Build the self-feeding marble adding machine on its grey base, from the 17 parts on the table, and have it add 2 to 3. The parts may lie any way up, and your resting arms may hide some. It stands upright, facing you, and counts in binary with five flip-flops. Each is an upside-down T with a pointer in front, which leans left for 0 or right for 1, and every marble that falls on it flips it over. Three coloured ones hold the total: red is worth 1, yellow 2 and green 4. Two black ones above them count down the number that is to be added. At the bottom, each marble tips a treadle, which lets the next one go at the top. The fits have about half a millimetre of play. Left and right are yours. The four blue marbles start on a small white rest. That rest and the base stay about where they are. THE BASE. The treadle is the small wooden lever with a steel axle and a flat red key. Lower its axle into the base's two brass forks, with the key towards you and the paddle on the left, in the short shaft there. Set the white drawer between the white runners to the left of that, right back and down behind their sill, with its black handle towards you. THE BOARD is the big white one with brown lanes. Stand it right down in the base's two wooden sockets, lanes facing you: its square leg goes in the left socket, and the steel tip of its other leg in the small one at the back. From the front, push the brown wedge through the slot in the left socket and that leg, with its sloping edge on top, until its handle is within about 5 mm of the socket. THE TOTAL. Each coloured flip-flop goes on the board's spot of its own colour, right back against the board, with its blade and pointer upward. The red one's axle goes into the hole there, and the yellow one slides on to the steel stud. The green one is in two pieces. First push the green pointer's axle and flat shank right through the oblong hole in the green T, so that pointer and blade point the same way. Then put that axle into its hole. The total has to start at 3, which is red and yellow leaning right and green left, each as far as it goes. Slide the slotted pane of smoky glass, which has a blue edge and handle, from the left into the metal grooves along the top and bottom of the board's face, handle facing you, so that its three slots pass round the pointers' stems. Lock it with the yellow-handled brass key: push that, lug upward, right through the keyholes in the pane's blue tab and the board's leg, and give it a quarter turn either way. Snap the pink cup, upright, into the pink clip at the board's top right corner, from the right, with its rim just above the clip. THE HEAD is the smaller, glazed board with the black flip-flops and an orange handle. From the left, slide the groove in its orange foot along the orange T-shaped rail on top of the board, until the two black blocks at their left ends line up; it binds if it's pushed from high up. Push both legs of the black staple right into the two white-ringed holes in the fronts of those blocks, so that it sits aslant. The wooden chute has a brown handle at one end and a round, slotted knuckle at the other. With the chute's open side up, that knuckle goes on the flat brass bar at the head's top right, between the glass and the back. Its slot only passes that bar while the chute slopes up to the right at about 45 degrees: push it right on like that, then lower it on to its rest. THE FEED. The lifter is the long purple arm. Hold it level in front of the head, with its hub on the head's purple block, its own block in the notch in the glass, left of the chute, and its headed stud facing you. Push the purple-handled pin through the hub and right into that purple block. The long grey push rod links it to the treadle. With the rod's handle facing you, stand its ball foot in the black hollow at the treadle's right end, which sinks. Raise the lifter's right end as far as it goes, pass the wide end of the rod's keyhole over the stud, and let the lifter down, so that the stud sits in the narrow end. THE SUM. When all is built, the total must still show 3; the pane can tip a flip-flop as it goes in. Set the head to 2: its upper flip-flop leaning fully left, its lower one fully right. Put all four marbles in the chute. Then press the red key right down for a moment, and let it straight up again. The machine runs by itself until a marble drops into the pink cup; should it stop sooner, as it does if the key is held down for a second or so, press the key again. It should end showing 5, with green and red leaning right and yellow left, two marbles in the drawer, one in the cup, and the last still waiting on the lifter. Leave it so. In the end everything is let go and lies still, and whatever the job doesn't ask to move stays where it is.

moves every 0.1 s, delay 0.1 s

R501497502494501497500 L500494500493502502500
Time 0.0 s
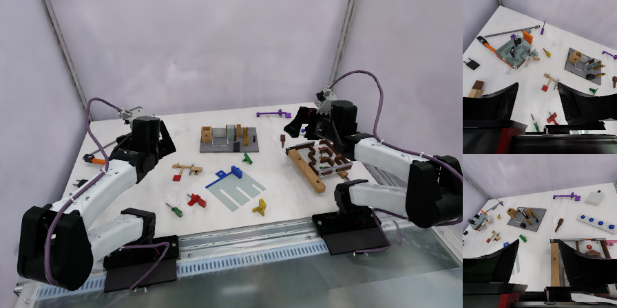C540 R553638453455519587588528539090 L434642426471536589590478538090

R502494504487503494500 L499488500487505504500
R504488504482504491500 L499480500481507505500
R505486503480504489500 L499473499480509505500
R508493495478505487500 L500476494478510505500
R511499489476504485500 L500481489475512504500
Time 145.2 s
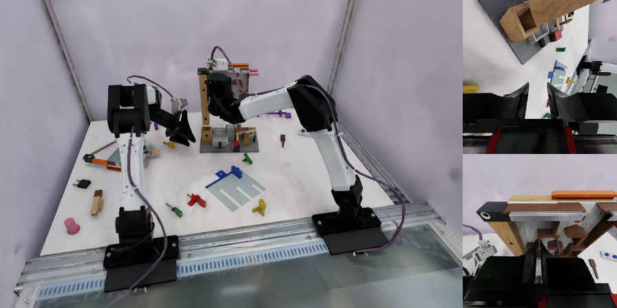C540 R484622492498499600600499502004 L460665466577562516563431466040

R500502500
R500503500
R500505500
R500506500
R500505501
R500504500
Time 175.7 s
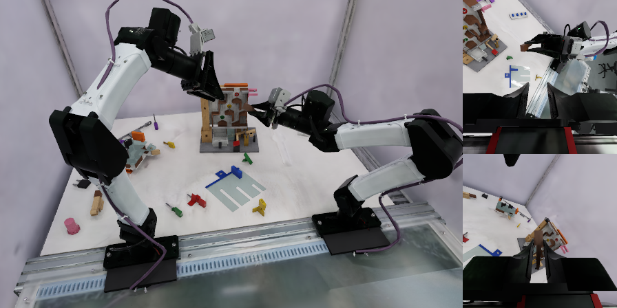C540 R510612437407486533534435568020 L489592421579551534558455433040

R475482467517476491490
R475487470515478491490
R480495478511483491490
R483500483508486492490
R486504487506488492490
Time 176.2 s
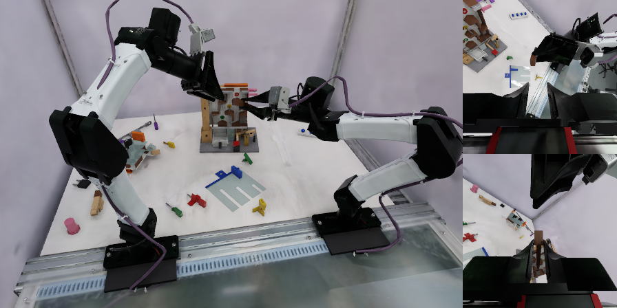C540 R504603427401487508516422560020 L489593421579551534558455432040

R486503488505489493490
R488502490505490494490
R489503492504492495490
R491506495503494495490
R492506497502495495490
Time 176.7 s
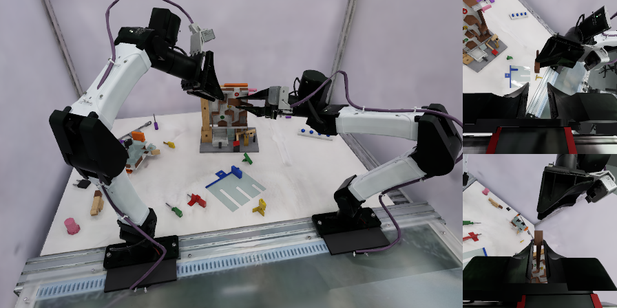C540 R502601423401490497507417556020 L489593421579551534558455432040

R493504497502496496490
R493502497503496496490
R493502497503496496490
R493504499502496496490
R494506501501497497490
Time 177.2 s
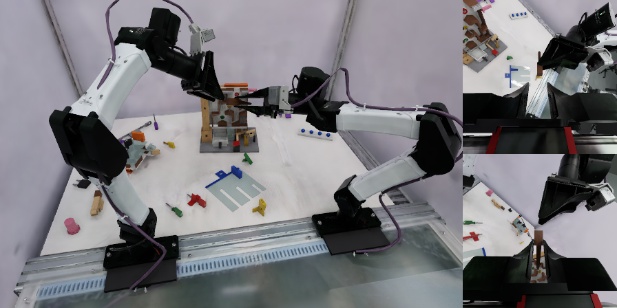C540 R501598421401492492503415552020 L489593421579551534558455432040

R494509502500498497490
R495510503499499497490
R495510503499499497490
R496509503499499497490
R496508503
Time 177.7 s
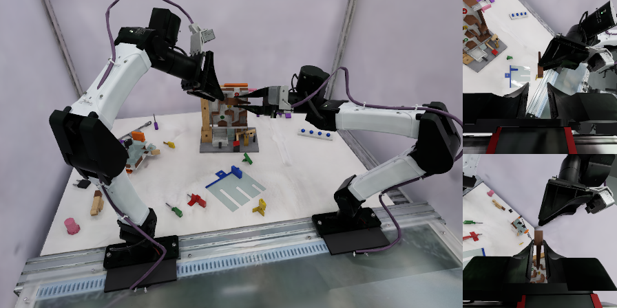C540 R500600421401493491501415552020 L489593421579552534558455432040

R498504502
hold
R500498500
hold
hold
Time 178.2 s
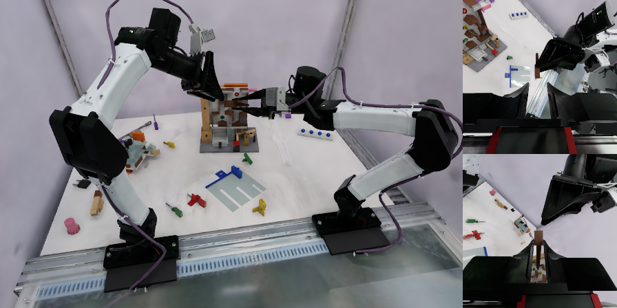C540 R499601421401495490499415552020 L489593421579552534558455432040

hold
L502503501
L504505502500499500500
L505506502
L507503504
L507497503503499499500
L505493502504499498500
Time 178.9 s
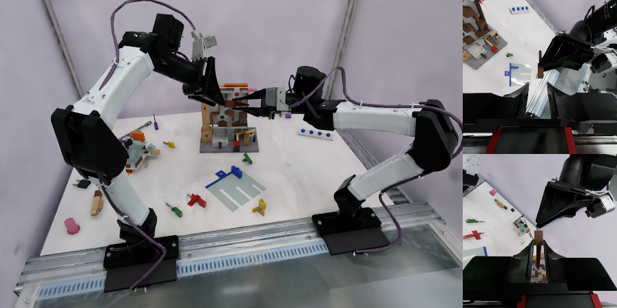C540 R499601421401495490499415552020 L489597422577554532560454434040

L503492502503498498500
L503492501503498498500
L503492500503499498500
L503492500503499497500
L502492499502499497500
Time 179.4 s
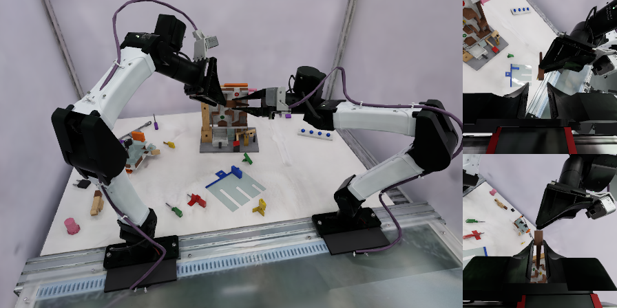C540 R499601421401495490499415552020 L490597423577554534560455434040

L501493499
L500494499
L500496499
hold
L502501500
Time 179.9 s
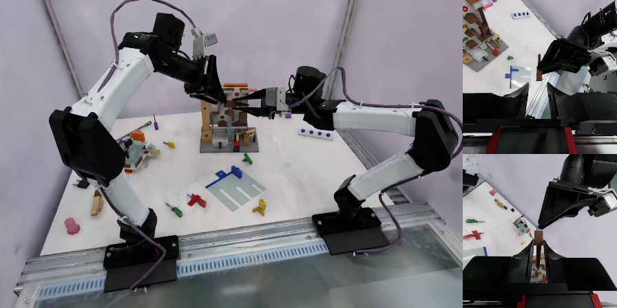C540 R499601421401495490499415552020 L490595422578552535560455434040

L504502500
L505504501
L505507501
L503506502
L501504502
L500502502
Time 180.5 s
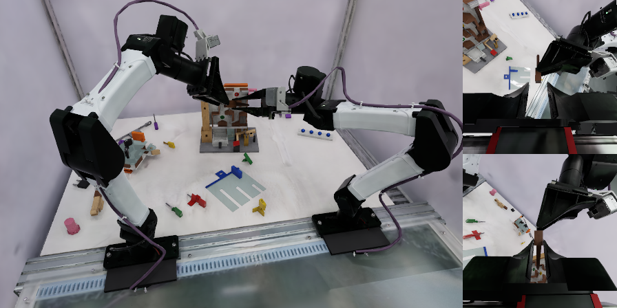C540 R499601421401495490499415552020 L492596422578552535559455434040

L500502501
L500502501
L500503500
L499502500
L499502500
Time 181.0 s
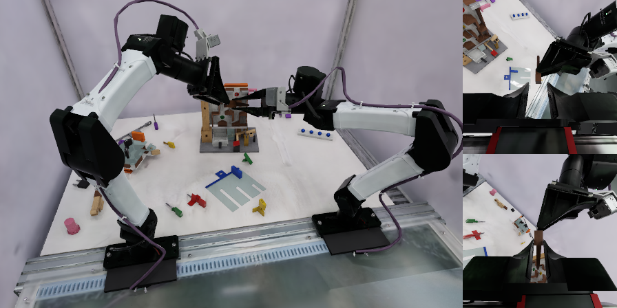C540 R499601421401495490499415552020 L492596423578551535560455434040

hold
L502503500
L505506501
L506507501
L507506502
L506504503
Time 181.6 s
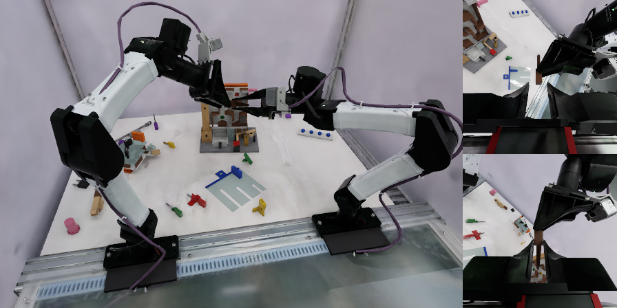C540 R499601421401495490499415552020 L494599423578553534560455434040

L505502503
L505502503
L505501503
L504501502
L502500502
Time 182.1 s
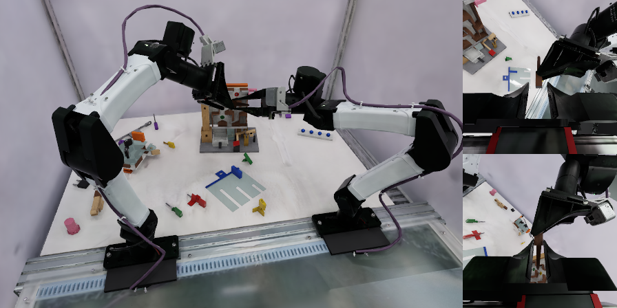C540 R499601421401495490499415552020 L495600423578552535560455434040

L501500502
hold
L501500501501500500460
L500500501501500500460
L500500500500500500475
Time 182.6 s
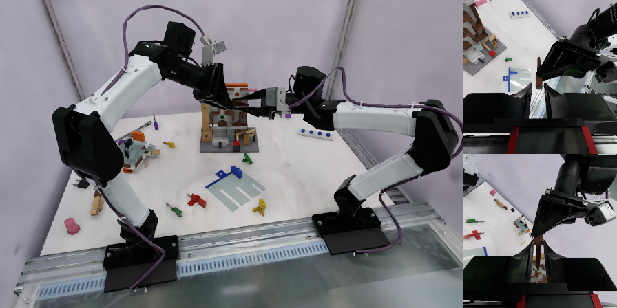C540 R499601421401495490499415552020 L496600423578552535560455434019

L499501501500500501487
L499500501500500501487
L499500501500500500487
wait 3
R501500500500500500530
R501500500500500500530
R501500500500500500527
hold
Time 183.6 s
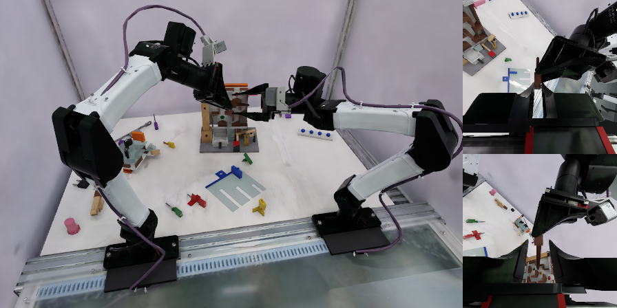C540 R499601421401495490500415552048 L496600423578552535559455433013

hold
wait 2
R507505500499500499500
R513509499497500498500
R513510499497500498500
R515511498496500497500
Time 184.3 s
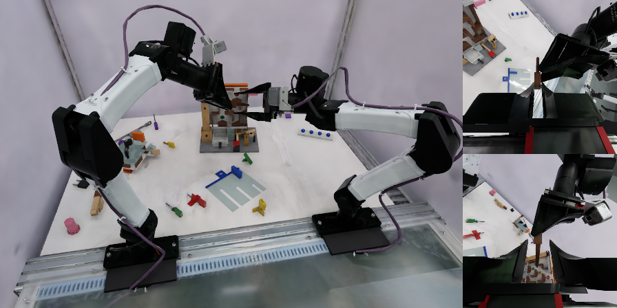C540 R501600421401494490501414551048 L496600423578552535559455433013

R513512497495499496500
R514514498494500496500
R515509498496500497500
R516504498498500498500
R511505499498499497500
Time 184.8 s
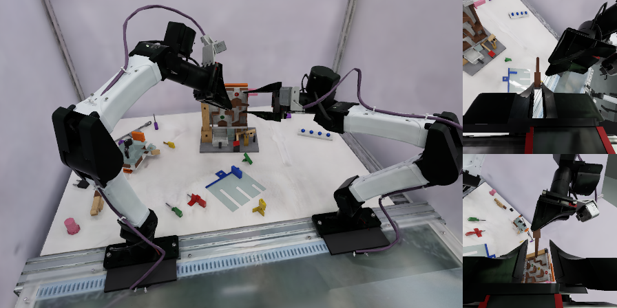C540 R507598420401492491502414550048 L496600423578552535559455433013

R506508499497499497500
R501512500496499496500
R499513502495500496500
R499513503495500496500
R499512503496501496500
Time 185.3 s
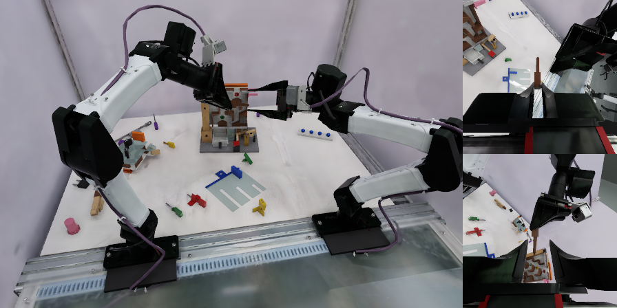C540 R510597419401492489502413549048 L496600423578552535559455433014

R499511503496501497500
R499509502497501498500
R499506502
R499505502
R499503501
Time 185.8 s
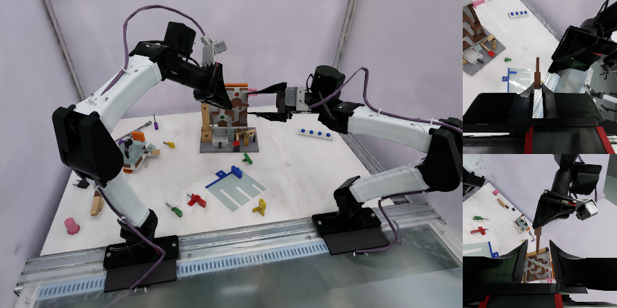C540 R510599419401494490500414552048 L496600423578552535559455433014

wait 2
R500498501
R500498501
R500498501
R500498501
R500498501
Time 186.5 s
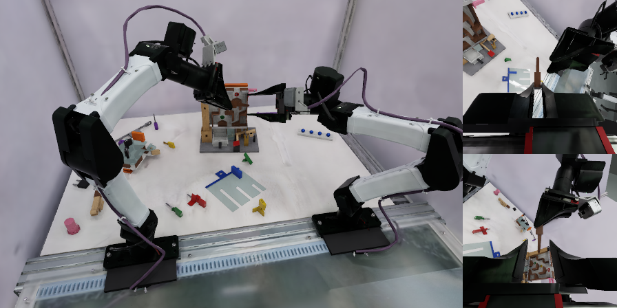C540 R510600420401495490499415553048 L496600423578552534559455433014

R500498501
R500498500
R500498500
R500498500
R500498500
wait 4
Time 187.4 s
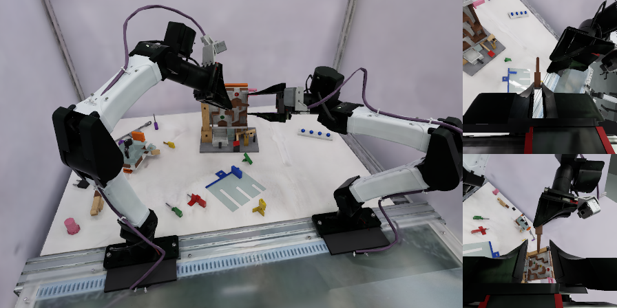C540 R510600420401494490500415552048 L496600423578552535559455433014

hold
R507504506495506499500 L497513509503495502490
R514509513490512499500 L494525517506490503490
R514509512490511499500 L494525518506490503490
R516510512489512500500 L490529522508486504490
R516510511488512500500 L490524527512484502490
R518513512486513500500 L488529529513482502490
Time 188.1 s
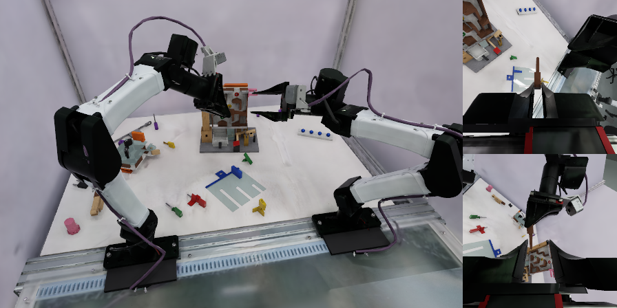C540 R513601423400493501506418557048 L494610427573555541566459436014

R520512513486514501500 L487532530513481503490
R520511513485515501500 L488530533514480502490
R519513513485515501500 L488529533515480502490
R522515515483517501500 L489527531514480501490
R526517518481519501500 L489524530513481501490
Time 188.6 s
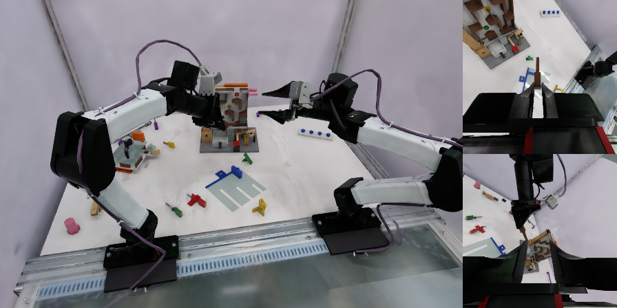C540 R520603427402491520520428566048 L490629435559555559580471447014

R529518520479520502500 L490522530513482501490
R530519520479521502500 L490523529512483501490
R527514517481519503500 L488528530512482501490
R525509515483518503500 L487535530512481502490
R522504513485516503500 L486535529512480502490
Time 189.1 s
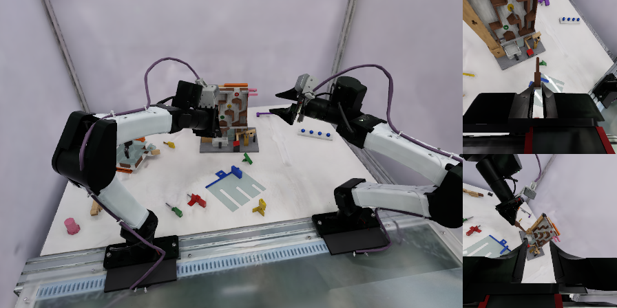C540 R529605433410493542538442572048 L487639442548551571587479456014

R522502512486515503500 L485533529514479502490
R523499511487515504500 L483529530516479501490
R523496510489515504500 L483524529516479500490
R523498510489515504500 L481524528516479501490
R523499510488515504500 L481522528518479502490
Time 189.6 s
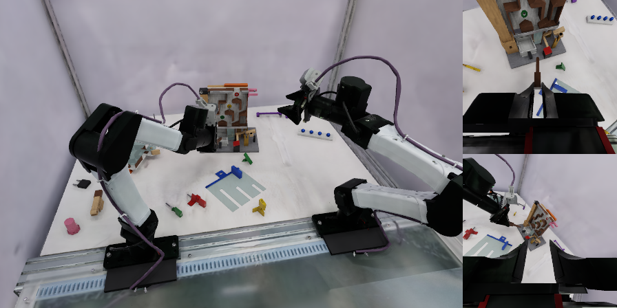C540 R536607437419498559553455571048 L482657450530548583595490471014

R522499509489514503500 L482519524517481502490
R523501511488515503500 L479522521517480502490
R524503512486516503500 L477520520518479502490
R520503510488514503500 L480511516516482501490
R522504511487515503500 L480505513515483499490
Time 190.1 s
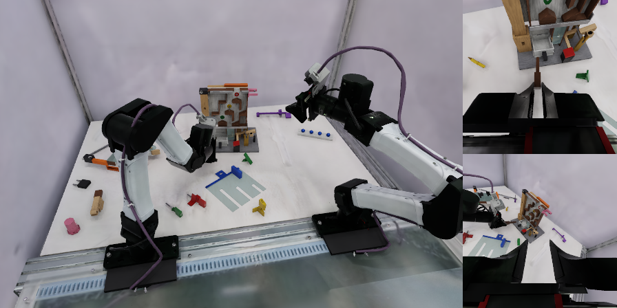C540 R545609443433506574569468565048 L477674458510539592599499490014

R524505511486517503500 L481496513516484497490
R529503513485519504500 L485492510514487497490
R531502514484521504500 L487494504509490498490
R531504513484521504500 L490491500507493498490
R531505512484521504500 L492490499506494498490
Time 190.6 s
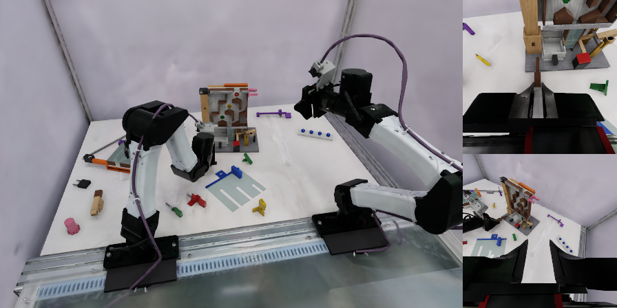C540 R554612449451519585583482552048 L474675462502529596600498499014

R530505511484520505500 L492492498504495499490
R528504509486519504500 L492495496503495500490
R522501506489515504500 L493497496502496500490
R517500504491512503500 L496497497
R515499503492510503500 L498496499
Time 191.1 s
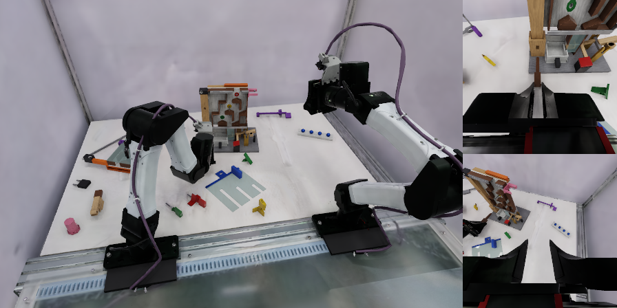C540 R562616454468533589593493536048 L472674461498526596600498503014

R514497503494509502500 L500496500
R512495502496507502500 L501498500
R509495501497505502500 L501498500
R508495502497505502500 L501498500
R507495502497505501500 L501498500
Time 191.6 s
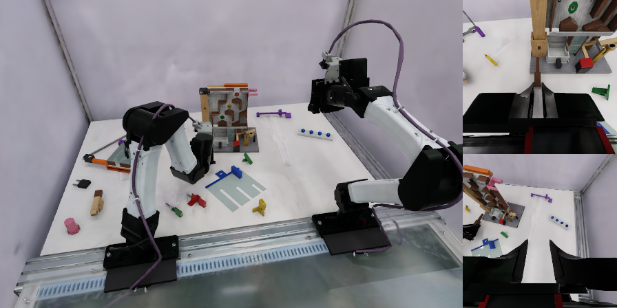C540 R567618455477541588596498526048 L472674461497526597600498504014

R507495503497505501500
R506494502498503501500
R504492501
R502491500
R499490499
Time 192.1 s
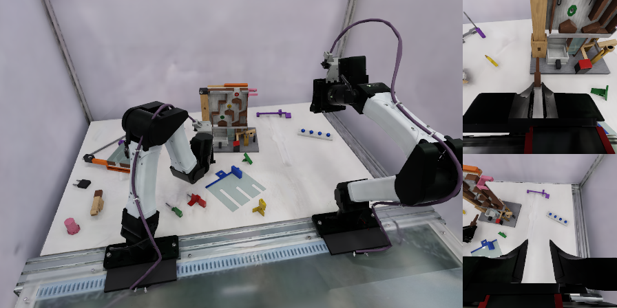C540 R569620456481545587598499522048 L472673461497525597600498504014

R499490499
R499490499
R499490500
R499494500
R500498499
